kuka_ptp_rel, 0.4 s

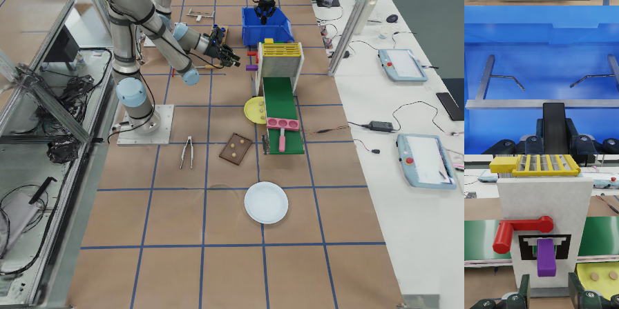R joints 115 -74 142 -216 -113 13, 461 -123 187, 86 -2 -50, -2 -100 0, 42. L joints -80 -116 -95 -59 90 100, 635 343 110, 1 0 -100, -100 -1 -1, 25. Camera 427 -1124 998, 0 50 -87, 100 -1 -1

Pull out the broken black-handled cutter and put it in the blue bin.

R: GRIP(41.6)
L: PTP_REL {A1 0.11, A2 -0.03, A3 -0.17, A4 0.20, A5 0.00, A6 0.10}
L: GRIP(0.2)
